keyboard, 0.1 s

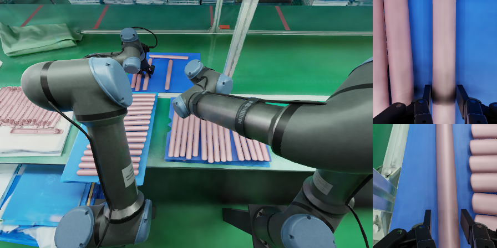R 175 683 472, 50 86 5, 9 0 -100, 38. L -261 720 729, 1 98 18, 100 0 -3, 34. Camera 733, -1 89 46, 100 1 0

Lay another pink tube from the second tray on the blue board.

R> f1 L> x1
